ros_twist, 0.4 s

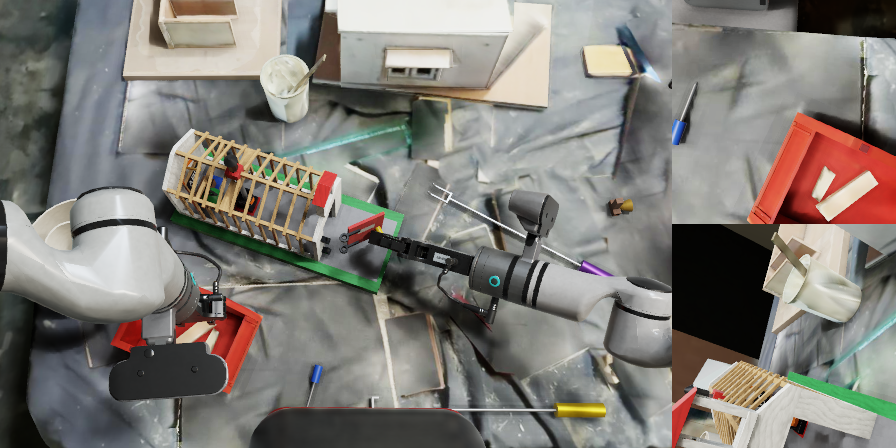R 353 -50 73, 38 85 -36, 21 -46 -87, 7. L 241 177 122, 2 5 -100, -7 100 5, 32. Camera 108 2 853, 32 1 -95, 0 -100 -1

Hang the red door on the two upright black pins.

right_twist: {linear: {x: 0.009, y: 0.021, z: -0.008}, angular: {x: 0.00, y: 0.00, z: 0.00}}
right_gripper: {position: 0.000}
left_twist: {linear: {x: 0.000, y: 0.000, z: 0.000}, angular: {x: 0.00, y: 0.00, z: 0.00}}
left_gripper: {position: 0.032}
